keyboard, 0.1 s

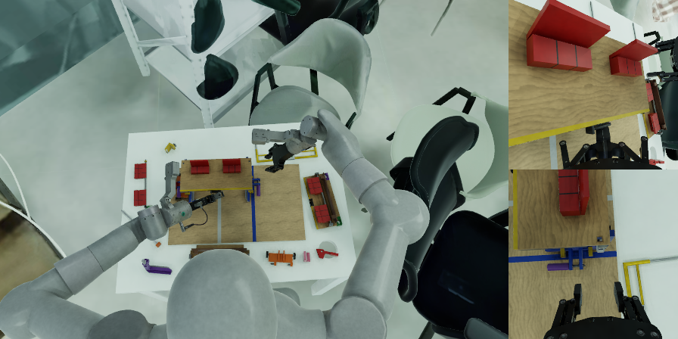R 45 1153 528, -51 86 -2, -3 0 100, 40. L -129 1152 410, 60 61 52, 72 -69 -2, 0. Camera 1278, 0 92 40, 100 1 0

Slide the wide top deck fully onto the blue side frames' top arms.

L> w3
